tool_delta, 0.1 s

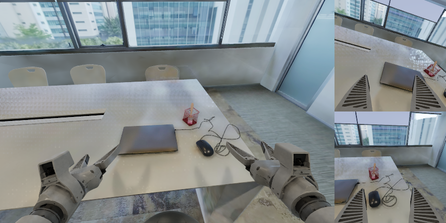R 288 395 338, 1 33 94, 100 -1 -1, 119. L -244 415 322, -2 38 92, 95 -27 13, 119. Base. Camera 614, 0 58 81, 100 1 0

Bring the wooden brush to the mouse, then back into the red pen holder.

B507503488
